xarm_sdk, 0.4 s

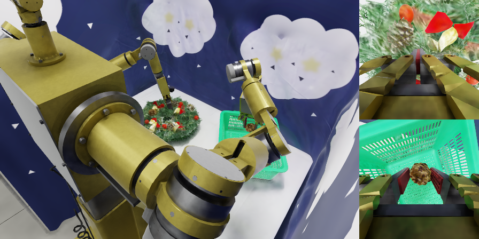R 645 -211 109, 28 0 -96, 24 -97 7, 41. L 534 191 61, 13 -23 -97, -50 -85 13, 0. Camera -141 -504 813, 56 52 -65, 68 -73 0
right.set_servo_cartesian([645.2, -211.1, 108.9, 175.8, -15.9, 15.3])
right.set_gripper_position(418)
left.set_servo_cartesian([533.8, 191.5, 61.4, 172.2, -12.9, -28.7])
left.set_gripper_position(0)

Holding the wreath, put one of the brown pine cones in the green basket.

right.set_servo_cartesian([655.4, -210.1, 41.9, 175.8, -15.6, 15.5])
right.set_gripper_position(328)
left.set_servo_cartesian([533.6, 191.6, 61.4, 172.1, -12.9, -28.7])
